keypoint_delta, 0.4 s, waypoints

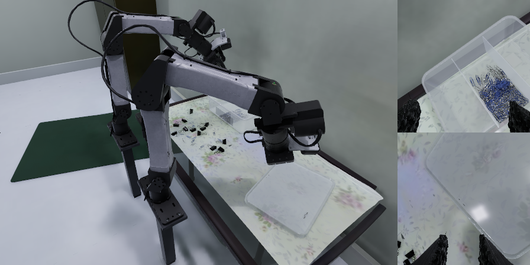R 229 455 504, 35 85 39, 1 41 -91, 26. L 106 373 1001, 73 66 17, -1 26 -97, 69. Camera 631, 0 59 80, 100 0 0

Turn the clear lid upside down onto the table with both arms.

R485608409542450525507482544 L596572423523458464568412426
